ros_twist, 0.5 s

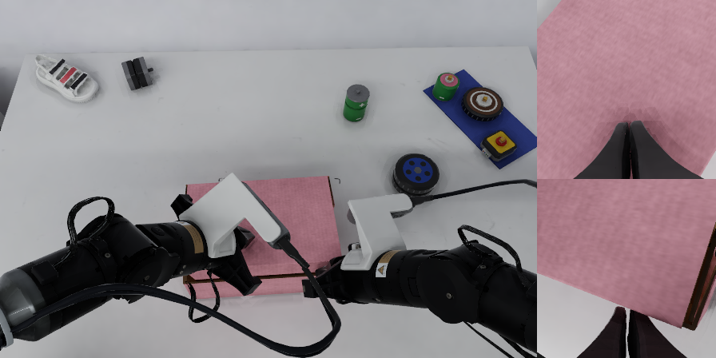R 201 -59 99, 28 48 -83, 31 -86 -39, 0. L 245 50 121, 41 -43 -81, -76 -65 -4, 0. Camera 5 1 706, 49 2 -87, 1 -100 -2

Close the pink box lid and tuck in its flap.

right_twist: {linear: {x: -0.002, y: 0.000, z: 0.000}, angular: {x: 0.00, y: 0.00, z: 0.00}}
right_gripper: {position: 0.000}
left_twist: {linear: {x: -0.010, y: 0.000, z: -0.019}, angular: {x: 0.02, y: 0.02, z: -0.02}}
left_gripper: {position: 0.000}
